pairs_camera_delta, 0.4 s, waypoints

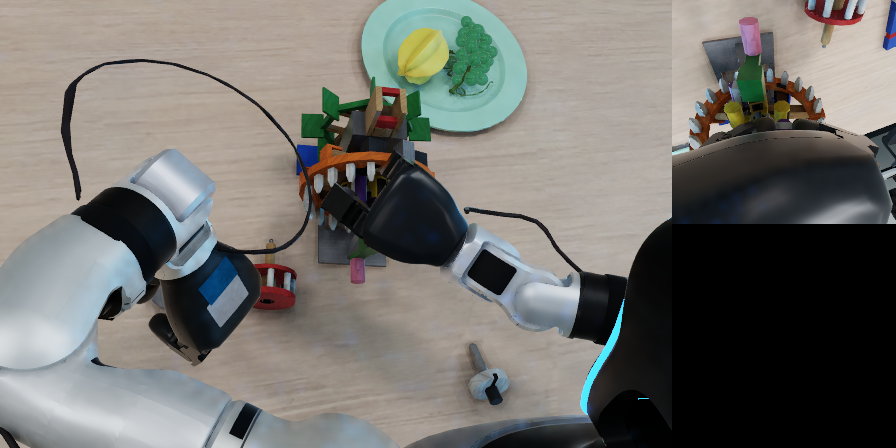R 26 -26 689, -42 -15 90, -88 -18 -44, 13, tips -32 75 131, -33 95 124, -59 42 53. L -171 78 616, -76 18 62, 43 86 27, 15, tips 24 73 117, 24 95 119, 54 44 49. Camera 728, 19 -41 -89

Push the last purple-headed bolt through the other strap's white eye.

R: position x=+0 y=-4 z=+2 grip=-13 index index_x=+0 index_y=+0 index_z=+0 | L: position x=+0 y=+0 z=+0 grip=+5 thumb thumb_x=+0 thumb_y=+0 thumb_z=+0 index index_x=+0 index_y=+0 index_z=+0
